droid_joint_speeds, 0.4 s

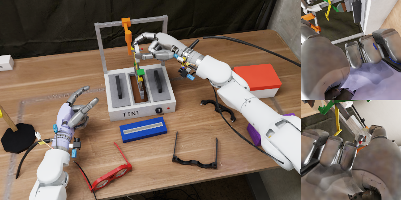R joints -9 -16 -39 -35 12 36 20, 715 -9 257, 1 95 -31, -100 1 1, 33, tips -63 -140 230, -62 -185 232, -30 -142 132, -9 -144 128, 10 -152 121. L joints 49 30 22 -74 -37 -16 -2, 634 156 155, 30 -95 12, 87 22 -44, 96, tips -69 119 215, -72 234 214, -25 158 120, -4 160 116, 15 165 107. Camera 37 98 885, 59 -13 -79, -22 -98 0

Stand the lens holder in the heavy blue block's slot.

[-0.07, -0.13, 0.05, -0.13, 0.05, -0.03, 0.04, 1.00, 0.000, 0.000, 0.000, 0.000, 0.000, 0.000, 0.000, 0.000, 0.000, 0.000, 0.000, 0.000, 0.000, 0.000, 0.000, 0.00, 0.00, 0.00, 0.00, 0.00, 0.00, 0.00, 0.00, 0.000, 0.000, 0.000, 0.000, 0.000, 0.000, 0.000, 0.000, 0.000, 0.000, 0.000, 0.000, 0.000, 0.000, 0.000]
